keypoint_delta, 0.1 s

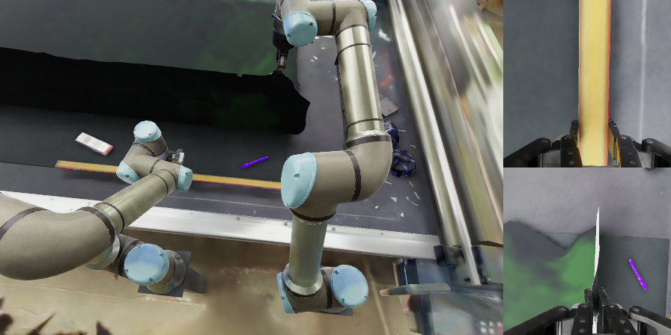R 114 665 739, 0 100 6, -8 6 -99, 9. L -316 1008 492, 0 100 0, -9 0 -100, 33. Camera 1070, 2 89 46, 100 -2 0

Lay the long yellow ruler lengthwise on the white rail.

R500500500499501491501499509 L563500458504500531498500466
